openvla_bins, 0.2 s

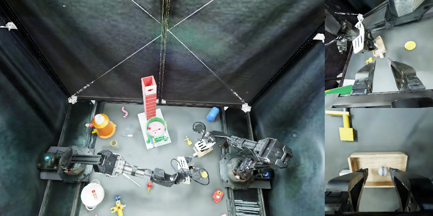R 251 241 1231, -7 42 90, 88 -40 25, 38. L 169 299 1127, 62 -23 75, 21 97 13, 34. Camera 1226, 4 -44 -90

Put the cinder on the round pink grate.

128 128 128 128 128 128 158 128 128 128 128 128 128 140
